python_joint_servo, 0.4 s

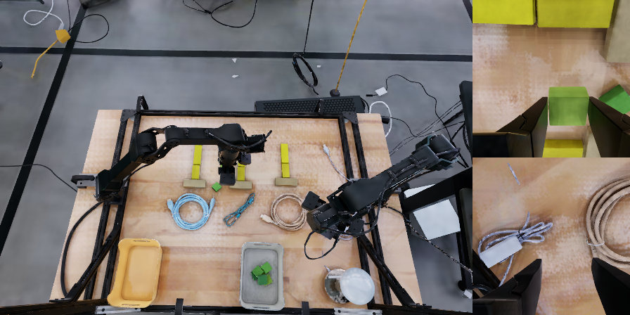R joints 29 75 55 -69 0 -31, -95 -277 128, 0 1 -100, 48 88 1, 37. L joints 15 135 111 -76 -2 12, 103 57 53, -2 15 -99, -100 -5 1, 27. Camera -298 11 1043, 41 0 -91, 2 -100 1
right.servo_j([0.514, 1.305, 0.961, -1.204, 0.007, -0.537])
right.gripper.move(0.037)
left.servo_j([0.262, 2.351, 1.945, -1.320, -0.038, 0.210])
left.gripper.move(0.027)

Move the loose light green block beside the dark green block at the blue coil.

right.gripper.move(0.036)
left.servo_j([0.356, 2.273, 1.811, -1.257, -0.059, 0.305])
left.gripper.move(0.014)
